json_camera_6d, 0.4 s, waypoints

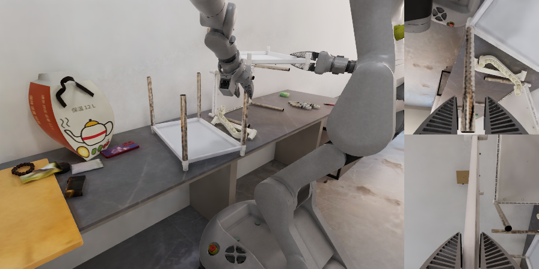R 443 -373 1169, -85 -28 44, -7 90 43, 29. L 169 -159 951, 36 36 86, -88 -18 45, 44. Camera 503, 0 -92 -39
{"right": {"position": [0.443, -0.373, 1.169], "rotation": [0.516, -0.335, 0.788, -0.073, 0.900, 0.430], "gripper": 0.029}, "left": {"position": [0.169, -0.159, 0.951], "rotation": [-0.318, 0.914, -0.252, -0.876, -0.182, 0.446], "gripper": 0.044}}

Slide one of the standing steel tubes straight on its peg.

{"right": {"position": [0.442, -0.372, 1.170], "rotation": [0.513, -0.334, 0.791, -0.076, 0.900, 0.430], "gripper": 0.000}, "left": {"position": [0.168, -0.159, 0.951], "rotation": [-0.319, 0.915, -0.247, -0.876, -0.185, 0.446], "gripper": 0.029}}
